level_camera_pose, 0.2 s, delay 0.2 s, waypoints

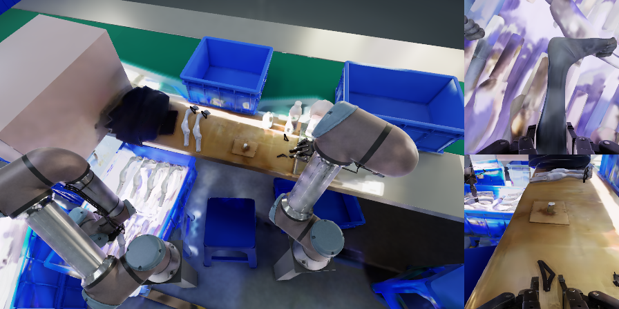R 290 1029 654, -77 63 13, 17 0 98, 24. L -597 1286 331, 18 98 2, 96 -18 21, 36. Camera 1066, -1 85 53, 100 1 0
R572757413423563513517500598024 L351822333518598502596482521036

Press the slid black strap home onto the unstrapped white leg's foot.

R572757413424563513517500599024 L351799333518598502596482521020
